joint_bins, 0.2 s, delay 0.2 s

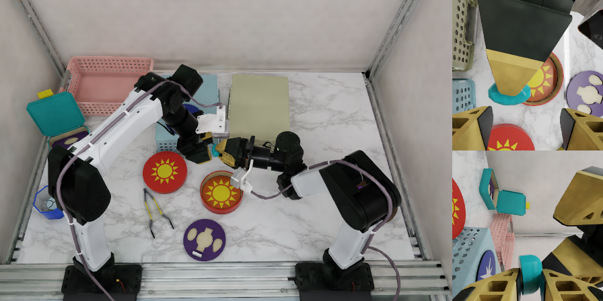R joints 29 100 33 66 -50 -91, 295 0 185, 21 98 -2, 1 1 100, 16. L joints -32 108 103 -75 28 55, 285 26 208, -12 -50 -86, -99 4 12, 52. Camera -170 -2 969, 51 -2 -86, -1 -100 1

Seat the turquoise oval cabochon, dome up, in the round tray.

128 128 128 128 128 128 0 128 129 127 129 128 128 142
